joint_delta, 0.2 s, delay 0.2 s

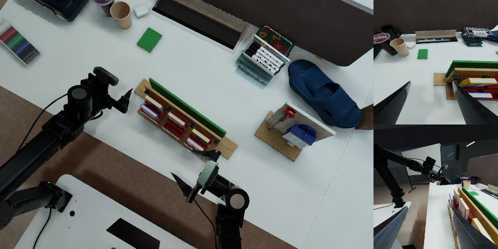R joints 20 96 41 64 -67 13, 304 -25 219, 6 100 7, 99 -5 -11, 82. L joints -3 78 52 -2 3 2, 428 275 172, 86 -9 -51, -10 -100 1, 83. Camera 248 -73 1126, 17 10 -98, 48 -87 0

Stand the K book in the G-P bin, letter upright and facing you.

R500500500500500500501 L546609557552540523501
